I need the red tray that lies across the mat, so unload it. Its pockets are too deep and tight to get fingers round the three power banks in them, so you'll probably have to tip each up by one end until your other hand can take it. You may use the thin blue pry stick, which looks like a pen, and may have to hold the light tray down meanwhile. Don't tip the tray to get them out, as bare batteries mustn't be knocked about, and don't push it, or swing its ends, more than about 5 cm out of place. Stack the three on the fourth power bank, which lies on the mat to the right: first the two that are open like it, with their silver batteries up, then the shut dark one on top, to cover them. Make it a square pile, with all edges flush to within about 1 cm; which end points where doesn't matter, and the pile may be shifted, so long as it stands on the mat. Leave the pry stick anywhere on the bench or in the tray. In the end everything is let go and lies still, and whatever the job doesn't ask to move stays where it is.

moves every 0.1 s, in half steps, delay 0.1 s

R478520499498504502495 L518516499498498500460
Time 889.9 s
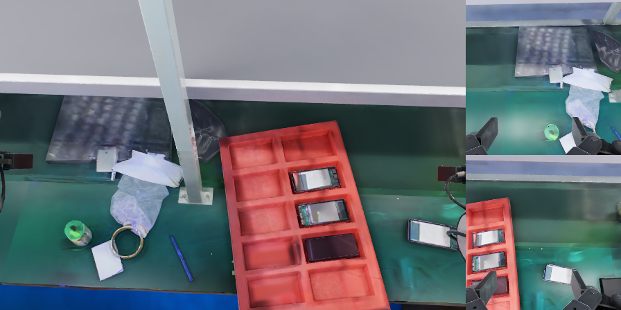C562 R611688342505589546600497496089e591637193 L389688350501589546600501495089e405638200

R456540500496506504495 L536530500496496498460
R434558501494510504500 L552544501494492498460
R444546503496508504500 L546534504496494498470
R442548505498510506500 L552536503496492496480
R438550505498512508500 L556540505496492494490
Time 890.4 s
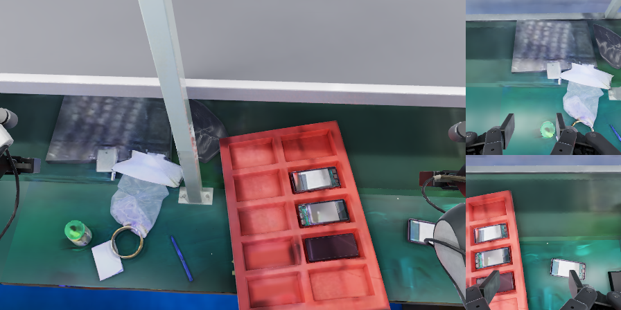C562 R604695341505591542600498492084e591636194 L393694349500590544600502497049e406638200

R430558505496514510500 L564546505494490494500
R444546507498512508500 L552536505496492496500
R444550507496512508500 L552538505494492496500
R440554507494516510500 L556542505494492494500
R432562507494518510500 L564550503494490494500
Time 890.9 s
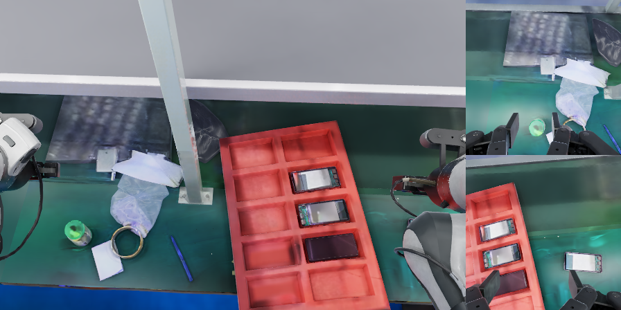C562 R595704341505592538599501485084e591633196 L401701349499591541600501501044e406637201

R428570508493520512500 L568554503492490494500
R426574508491520512500 L568556501492490494500
R428576508491522512500 L568556501492490494500
R446554507492516510500 L552540501494492496500
R448558509492518510500 L552542499494492496500
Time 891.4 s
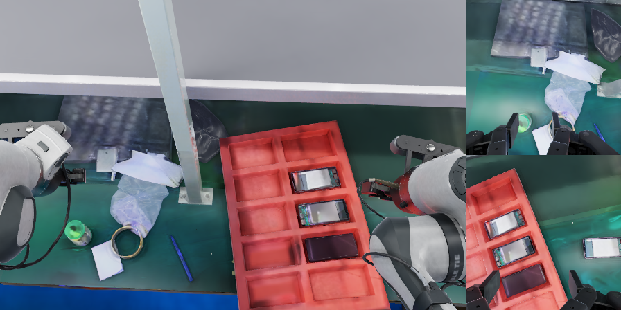C562 R583717341504595532596505474084e591627204 L411710348498593537600500506044e405633205

R446560509491520512500 L556544499494490494500
R436570509489524515500 L562552497494488494500
R432580509487526517500 L568560495492488494500
R432584509485528517500 L570562493490488494500
R434582511485528517500 L568562493490488494500
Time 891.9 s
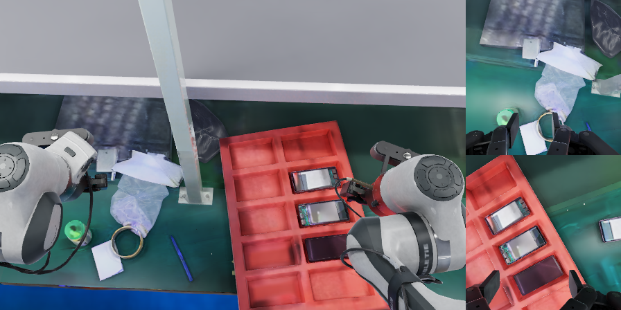C562 R573729341501597526592510461084e590619216 L420718347497594533599499511044e405628210

R437582515483532519500 L572566490490488494500e515456561
R437582519481534519500 L576570488490488494500e519456569
R447570521483530517500 L566560491490488494500
R451570522483530517500 L566562489490488494500
R453570524481532519500 L569566487490486494500
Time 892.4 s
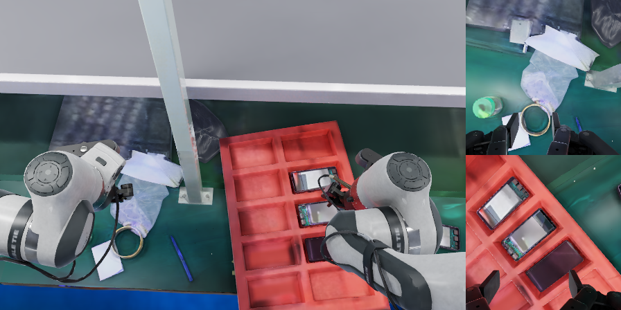C562 R565743342496599516582513444084e588612236 L430730345496596528599499517044e408622219

R459558522485530517500 L566556489490488494500
R463558526483530519500 L571560486488488495500
R465558528483534519500 L575564484488486493500
R471550527485530517500 L569556487490488492500
R477550529485532517500 L571562482488486493500
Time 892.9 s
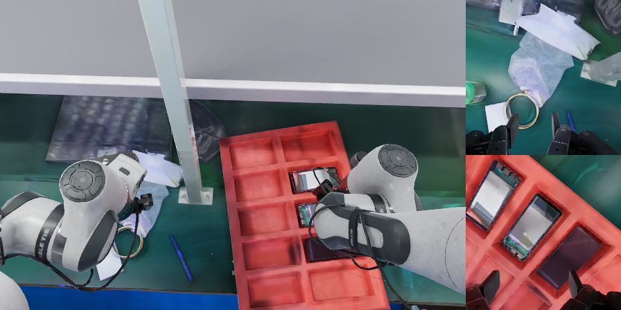C562 R559754344488599507569513429084e587610256 L438741341495597522597499523044e410617229

R479550531483534517500 L571566480488486493500
R483542531485530517500 L563558485488486493500
R486542535485532517500 L563564483488486493500
R488540537483532517500 L565568481486484493500
R490534535485528515500 L559560483488486493500
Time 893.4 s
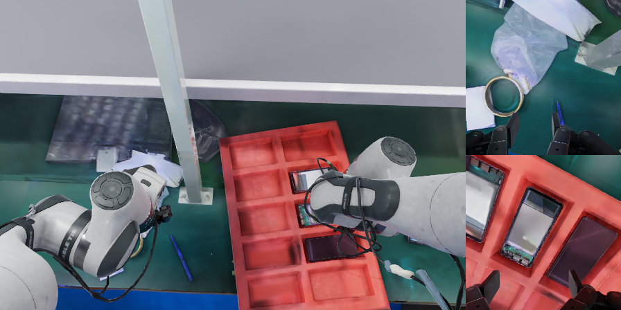C562 R557763348478598499552511415084e586612272 L448753336496599516595499530044e414613244

R492532536483530517500 L561564479488484493500
R494530538481532519500 L561568477488484493500
R496524534483528519500 L553560479488486495500
R498520538481528519500 L557564473486486493500
R498518538481528519500 L555562473486486493500
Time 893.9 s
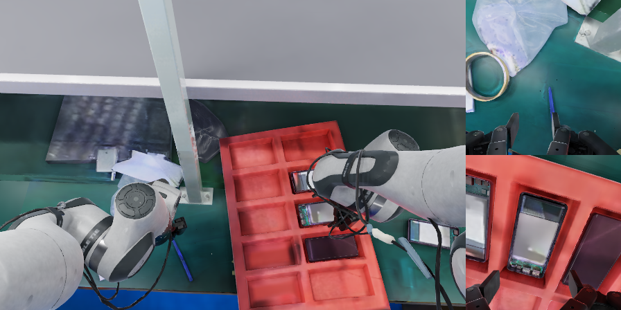C562 R557769353470595495535507407084e587615284 L455765330496599510593500537044e417611261

R498514538483528519500 L555558473488486491500
R497508530487522515500 L549540482489488489500
R495506526489518513500 L549534484487488487500e446518633
R493502522489518513500 L543530484490488491500e455522612
R493498520489516513500 L537528486492490492500
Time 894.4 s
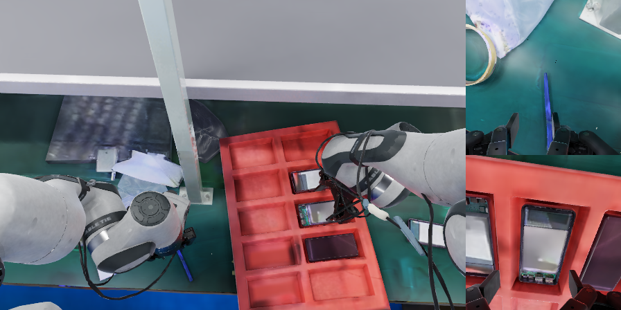C562 R558772358463593493524502403084e589618291 L460773326497600505591501541044e413613281

R495498520489516511500 L533526486492490494500
R497496518491514510500 L529522487494492496500
R497496516492514508500 L527518489496494496500
R495496514492512508500 L526516493
R495496514492512508500 L524514495498496498500
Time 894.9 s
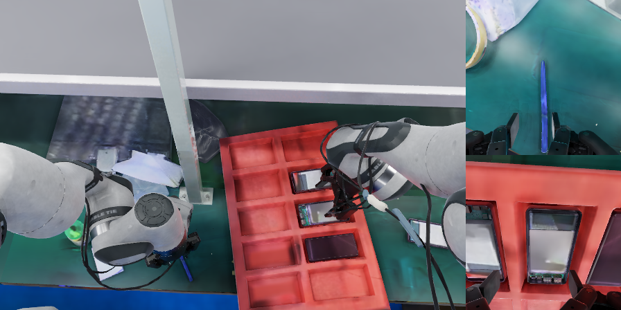C562 R558772361460591492518499402084e590620294 L462777323499600501589500545044e409615292

R495496512492512508500 L524514497
R496496510492510508500 L522510499
R496496506494508508500 L518506501
R496494506496506506500 L516502505
R494494504496504506500 L514500507
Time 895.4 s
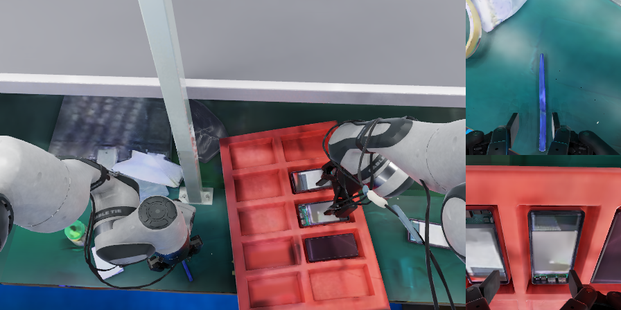C562 R558773362458590492515497401084e590620295 L464779321500600500589501546044e410617295

R494492502496504506500 L514500507
R496494502498504504500 L512500505
R500496502 L512500503
L508500502
L504500502
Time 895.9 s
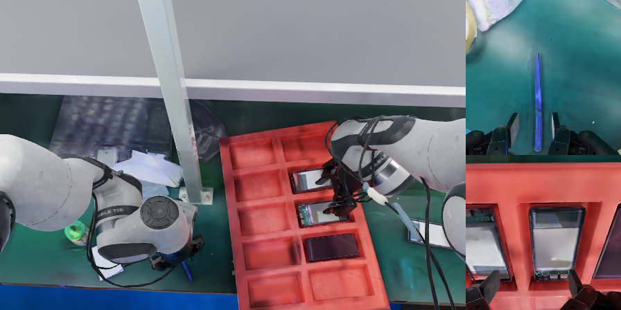C562 R557772363456589491513497401084e590621295 L465779322500600500589500546044e410617296

hold
hold
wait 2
Re528502503
Re558504505
R504500500e584508508
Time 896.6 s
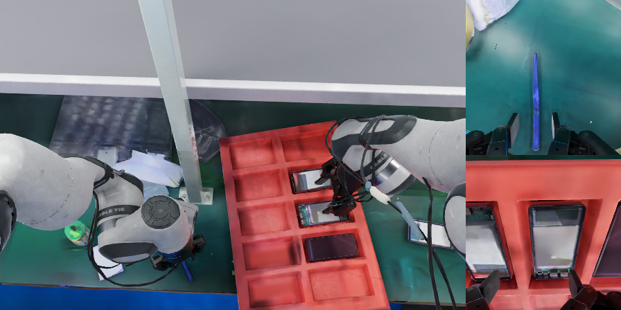C562 R556771363454588491512496401084e594621295 L466779322500600500589500546044e410617296

R512506499e597514509
R508508500e601520509
R498506502e601526509
R490502504e602530507
R488496507e602534503
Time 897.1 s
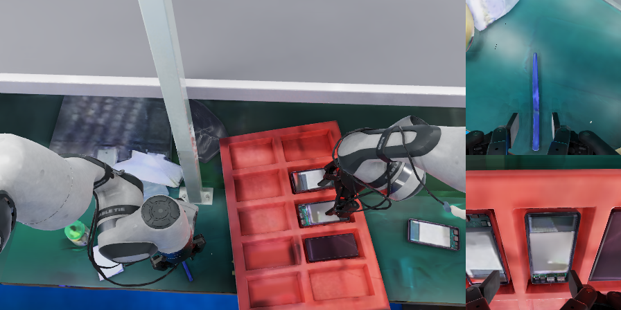C562 R559772362456589490513495401084e609623296 L466779322500600500589500546044e410617296

R490494508e602536499
R496492506e600540497
R500494506e598544495
R500496504e596550493
Re588550494
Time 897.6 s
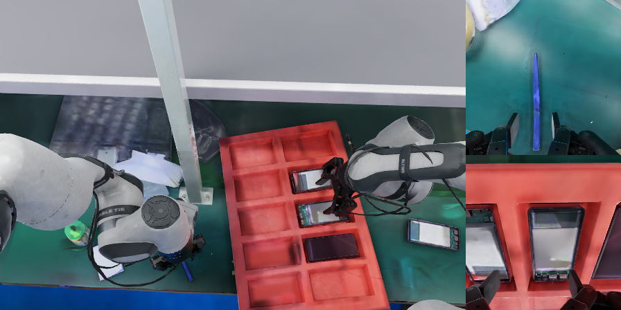C562 R558772363456589491513496401084e627630296 L466779322500600500589500546044e410617296

hold
hold
hold
R506498502
R510498502500498494500
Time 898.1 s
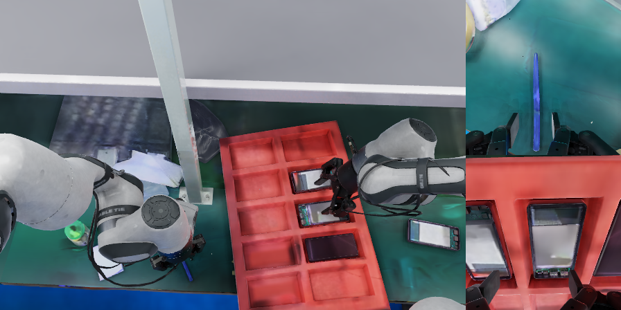C562 R556772363453588492512497401084e636636296 L466779322500600500589500546044e410617296

R510500500
R512502497
R512502495
R510502496
R510502496
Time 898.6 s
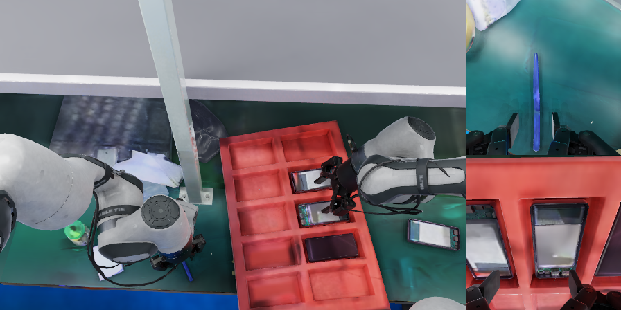C562 R556771363454589492512497401084e636636296 L466779322500600500589500546044e410617296

R508502498
R506500498
hold
hold
hold
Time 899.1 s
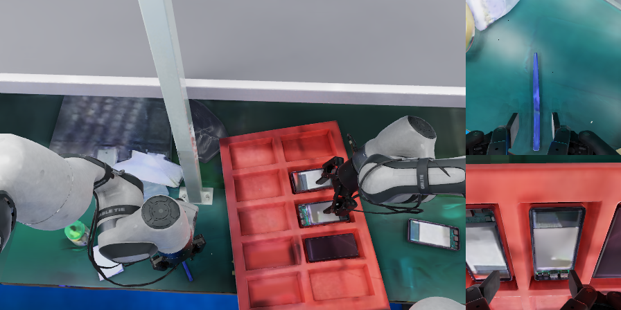C562 R558771363456589491512496401084e636635296 L466779322500600500589500546044e410617296

hold
hold
hold
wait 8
L502506498500500500479
L504512498500500500479
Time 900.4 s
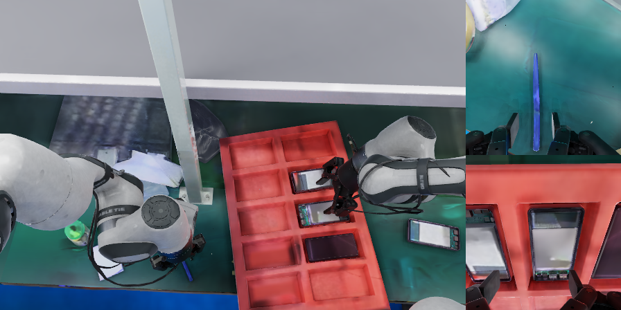C562 R558772363456589491513496401084e635635296 L466779322500600500589500546043e410617296

L506518496498498500483
L508520494498498500493
L512520493
L514520491
L514518491
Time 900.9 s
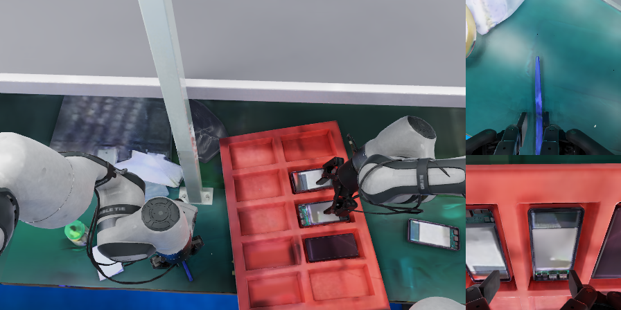C562 R558772363456589491513496401084e635635296 L464780323499600502589500545024e410618297

L514516491
L514516493
L514514493
L514514493
L514514491
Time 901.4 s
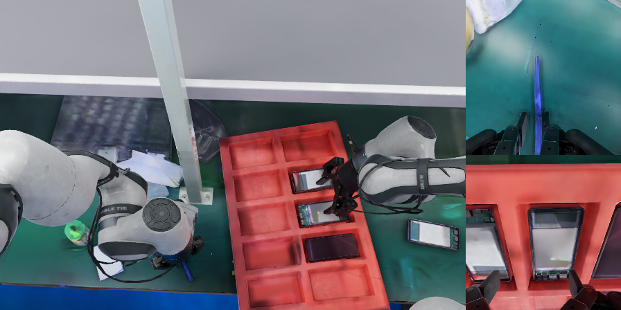C562 R558772363456589491513496401084e635635296 L465781323499600501589501546024e411619299

L510510494
L508508496
L504504500
hold
hold
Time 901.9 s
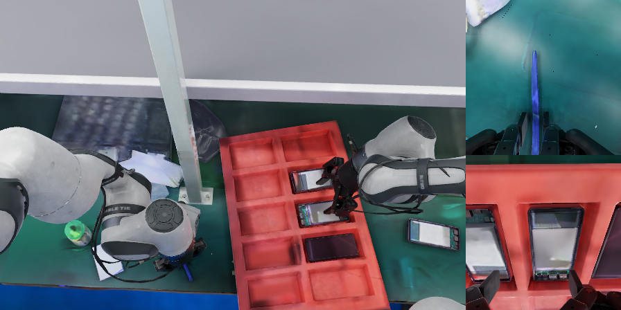C562 R558772363456589491513496401084e635635296 L466783322499600500589501546024e412620301

L502504500
L502504500
L502504500
L502504500
L502504500
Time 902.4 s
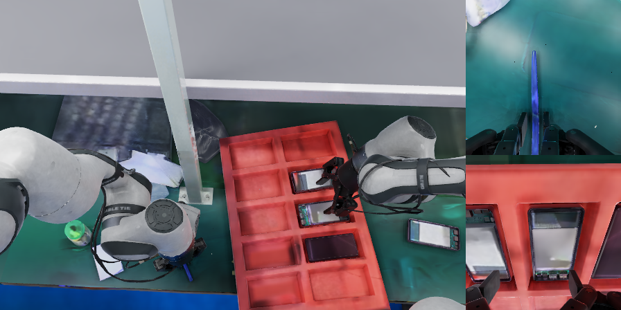C562 R558772363456589491512496401084e635635296 L466783322499600500589500546024e412620301

L502504500
L502504500
L502504500
L502504500
L502504500
L502504500
L502504500
L502504500
L502504500
L502504500
L500502500498498498476
L500500500498498498476
L500500500498498498479
L496500496498500500490
L496500496498500500492
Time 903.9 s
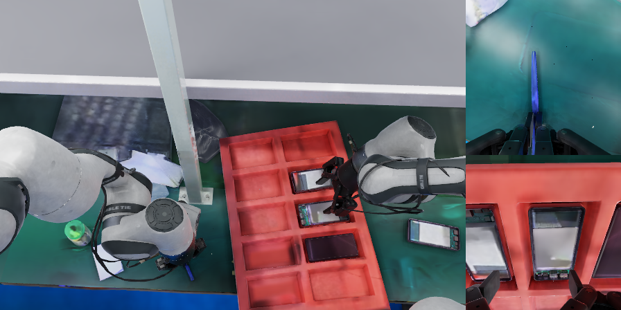C562 R557772363456589491512496401084e635635296 L467783322500600500589500546008e411620301

L496500496498500500492
L496478496498500500492
L496456496
L492450496500518500492
L480452503506536504492
L470460503508550506492
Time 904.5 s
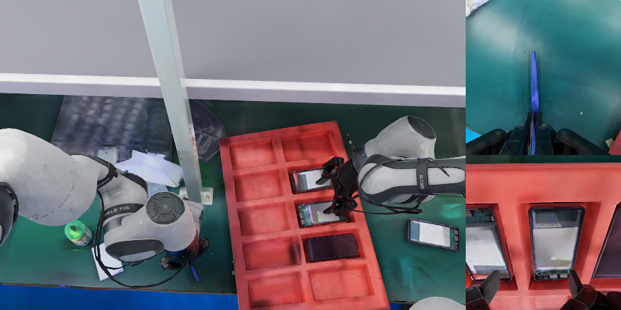C562 R557772363456589491513496401084e635635296 L471778321504600497591498542008e409618298

L472466501508554508492
L474470499508556508492
L476474499508558510492
L476478499506558510492
L478482499506558510492
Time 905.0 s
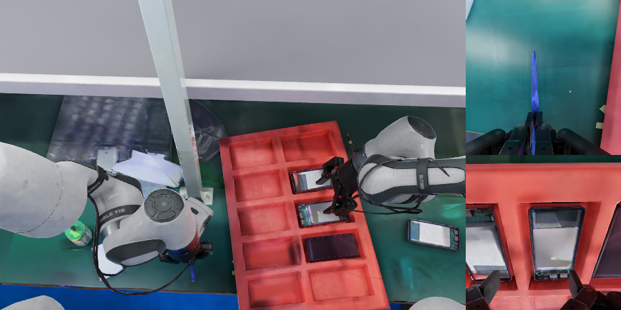C562 R557772363456589491513496401084e635635296 L472772320504600498599496513008e406615292

L482486499506558508492
L486488499504558508492
L488490499504560508492
L494490498504560508492
L502488498502560506492
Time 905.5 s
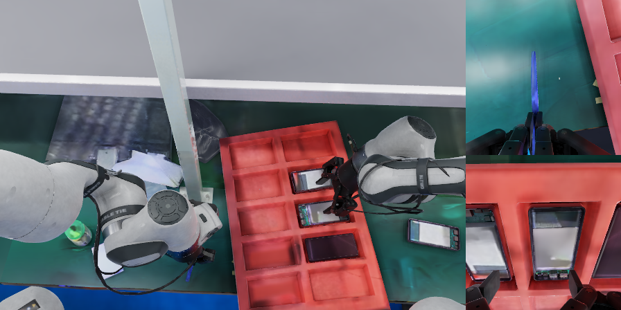C562 R557772363456589491513496401084e635635296 L473769319503600499597497478008e404614289

L508486500502560506492
L512486499500560506492
L514486501500560504492
L516488501500560504492
L520490499500560506492
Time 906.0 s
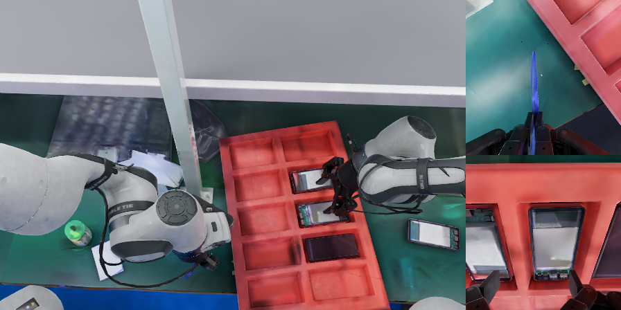C562 R557772363456589491513496401084e635635296 L477766319502600500582498442008e400616293

L524490497496560510492
L526492499495560512492
L528492503495560514492e514520541
L528492505493560516492e520522543
L528494507493558518492
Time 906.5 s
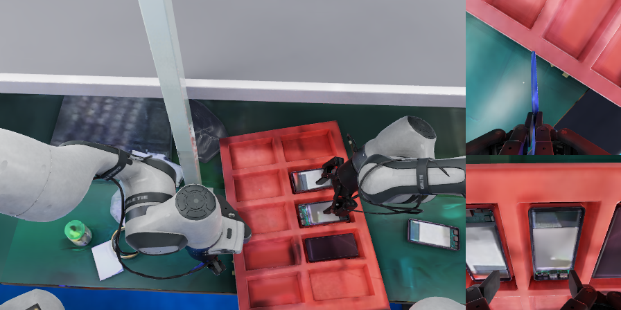C562 R557772363456589491513496401084e635635296 L483764319498600497560499420008e400618299

L532492508495558518492
L535492510495558518492
L537492514495558520492
L539492518497558520492
L541492522497558520492
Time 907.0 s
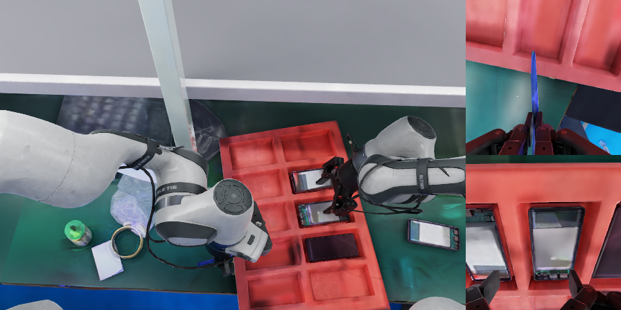C562 R557772363456589491513496401084e635635296 L490762319487599496529500404008e405623307

L543492524499558520492
L543492528499558520492
L546492532501558520492
L548490536501558522492e567532519
L550490540503558522492e571532515
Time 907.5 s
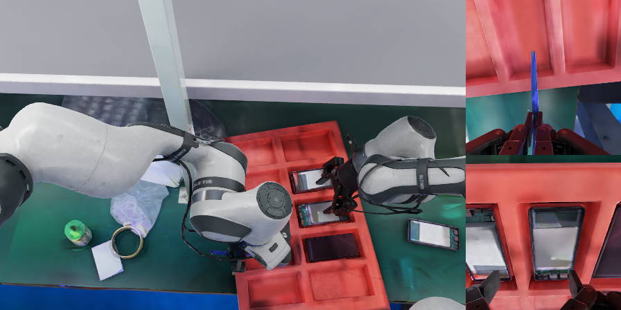C562 R557772363456589491513496401084e635635296 L498761323476597502496501400008e414629313

L552488543505558522492
L554486549507558522492
L555484553509558522492
L555484559509556522492
L557484561509556522492
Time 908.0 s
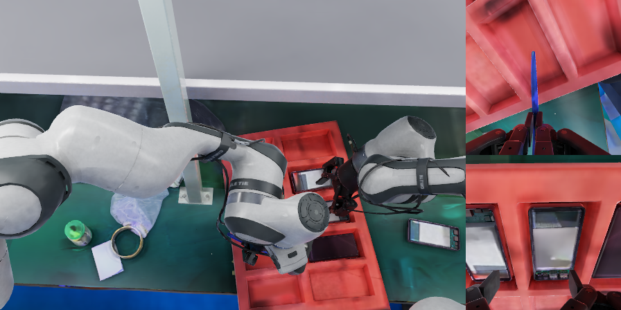C562 R557772363456589491513496401084e635635296 L507759329468594515462502408008e425635316

L557484565511556519492
L557482569513556519492
L558482573515556519492
L558480577515554519492
L558480583517554519492e547516484
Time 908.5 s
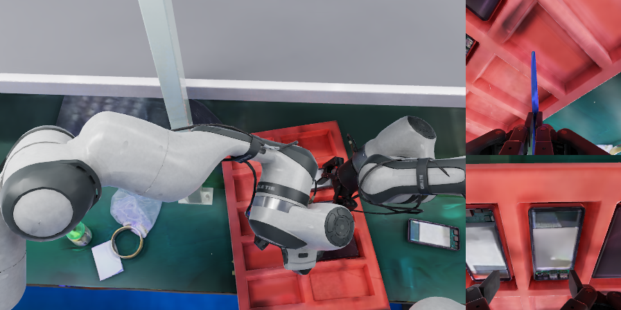C562 R557772363456589491513496401084e635635296 L517758341467589533433503426008e434640316

L556478587519554519492e541514484
L555478591521554519492
L557476593521554517492
L545480568515540511492
L545484570516538509492
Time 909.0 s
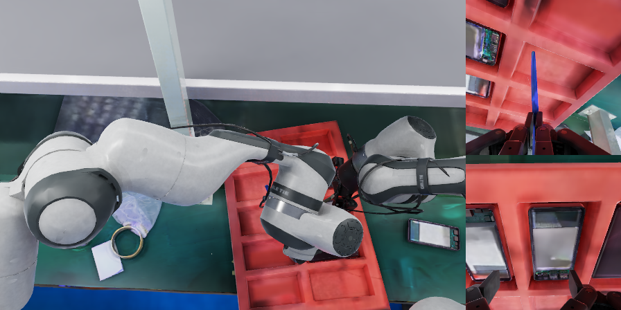C562 R557772363456589491513496401084e635635296 L526757357473580554412503452008e440643315

L548484578518542509492
L541484566516536507492
R497488518 L539486568516536507492
R496476532 L539486568516536507492
R494468544 L539484570518534507492
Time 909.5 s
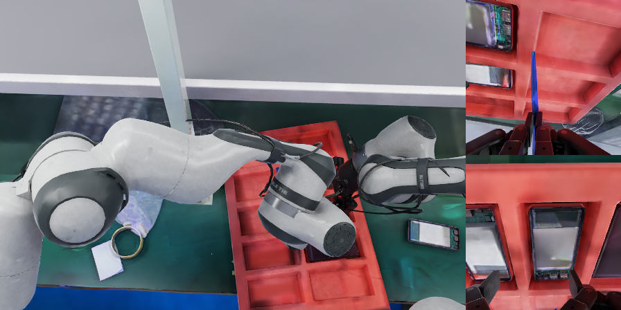C562 R557771363455589492512497401084e635635296 L530757368481574564405503469008e441645316

R494472536 L533486550512526505492e512500491
R494484532 L530486543512522505492e511498489
R493496530494496500500 L530484539512522505492
R493504530494496500500 L530480537514520503492
R493508528494498500500 L528482535512520503492
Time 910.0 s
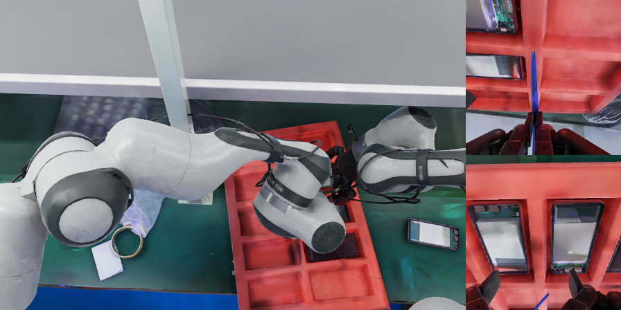C562 R557768370455589494512499401084e634635296 L533758377489569572402503481008e441646317

R493510526494498500500 L524482531510518504492
R495512522494498500500 L523484529508516504492
R495510520492498500500 L521484527508514504492
R497510520492498500500 L523486525508514504492
R497510518492498500500 L523486525508514504492
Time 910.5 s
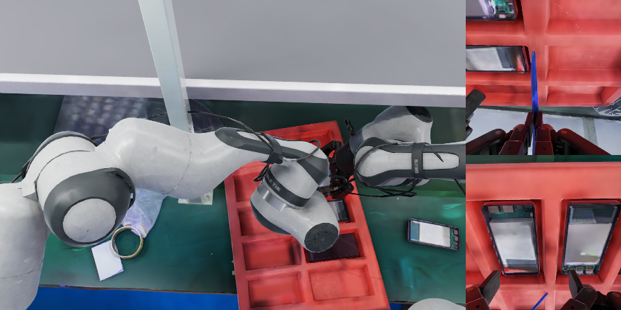C562 R556769374455589494512499401084e634637299 L535758381493565575401503488008e441647317

R497510514494498500500 L521486519506512504492
R498508508494498500500 L519486513504510502492
R498508502494498500500 L518484509504508502492
R500506502494498498500 L518482507504508502492
R500506500494498498500 L518482507504508502492
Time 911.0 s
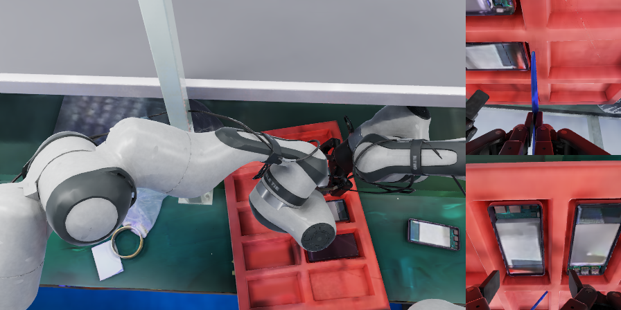C562 R556769376455589494512499401084e634638301 L535758383495564577401503490008e441647317

R500506502494496498500 L516484507504506502492
R500506502 L514484505502506502492
R500504502 L508488504
L504492504
L498494502
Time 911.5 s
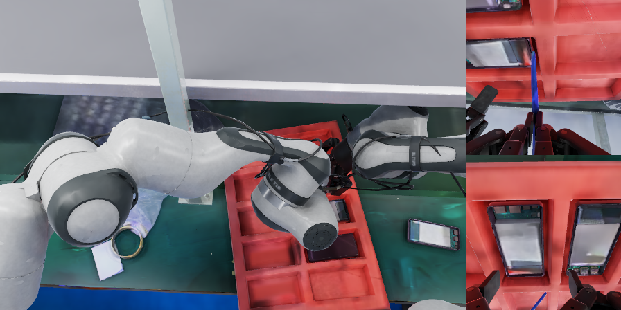C562 R556770376455589491513497401084e634639302 L538757384497563577400503493008e442647317

L496496500
L496496500
L498496498
L498496498
L498496498
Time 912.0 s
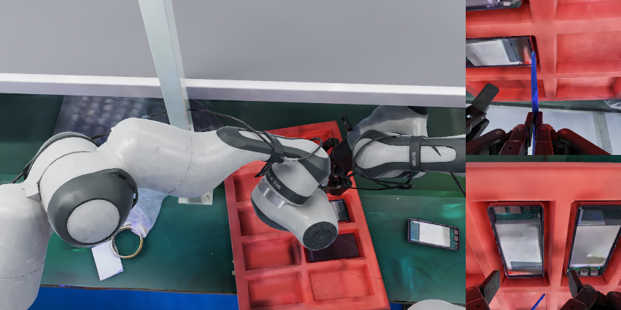C562 R556770376455589491514497401084e634640302 L538756384497563577400503494008e442647317

L496498498
L496500498
L496502496
L496502496
R500506510 L498504510506504500492
